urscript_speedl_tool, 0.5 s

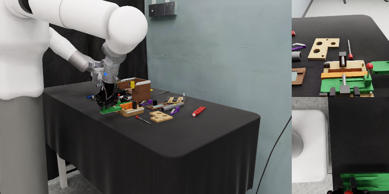R -180 301 966, -26 91 31, 78 1 62, 11. L -113 307 1115, 59 31 -74, -78 0 -63, 29. Camera 360, 0 26 97, 100 1 0

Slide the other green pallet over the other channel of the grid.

speedl(in_tool([0.000, 0.000, 0.000, 0.00, 0.00, 0.00]), a=5) # right
rq_move(255) # right
speedl(in_tool([-0.007, -0.001, 0.014, 0.00, 0.00, 0.00]), a=5) # left
rq_move(255) # left
